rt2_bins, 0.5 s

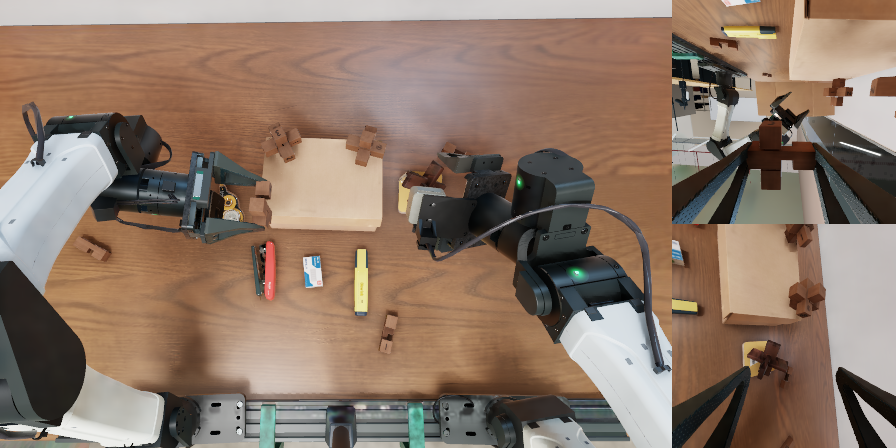R 337 -141 166, 64 42 -64, 74 -10 67, 88. L 302 113 197, -5 -96 -26, 100 -5 -1, 61. Camera 145 4 705, 25 1 -97, 0 -100 -1

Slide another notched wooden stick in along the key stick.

0 127 121 126 125 135 121 9 128 128 128 128 128 128 198
